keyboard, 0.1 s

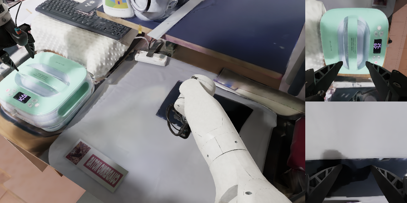R 147 697 419, 14 97 22, -85 1 53, 74. L -427 526 564, 0 100 0, -47 0 -88, 63. Camera 712, 0 80 60, 100 0 0

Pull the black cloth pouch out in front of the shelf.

R> a4 s7 x1 L> x1
